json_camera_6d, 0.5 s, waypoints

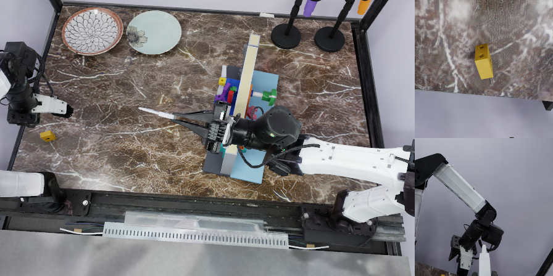R -57 -39 611, -95 -21 -23, 24 -96 -12, 8. L -486 -50 871, -28 40 87, 11 92 -39, 32. Camera 926, 2 -39 -92
{"right": {"position": [-0.057, -0.039, 0.611], "rotation": [0.195, 0.172, -0.966, 0.239, -0.963, -0.124], "gripper": 0.008}, "left": {"position": [-0.486, -0.050, 0.871], "rotation": [0.955, 0.010, 0.298, 0.111, 0.916, -0.386], "gripper": 0.032}}

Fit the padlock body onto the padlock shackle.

{"right": {"position": [-0.057, -0.039, 0.611], "rotation": [0.195, 0.173, -0.965, 0.240, -0.963, -0.124], "gripper": 0.000}, "left": {"position": [-0.498, -0.026, 0.946], "rotation": [0.941, -0.311, 0.132, 0.338, 0.881, -0.331], "gripper": 0.030}}
